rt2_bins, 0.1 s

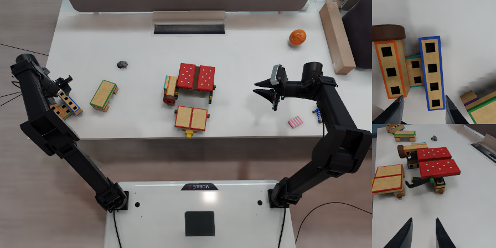R 390 -225 170, 31 85 -42, 94 -34 0, 29. L 389 553 100, 15 10 -98, 64 -77 2, 49. Camera -42 57 907, 36 -1 -93, -1 -100 1

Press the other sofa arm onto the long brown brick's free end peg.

0 128 128 128 128 128 128 170 127 133 128 127 129 130 112
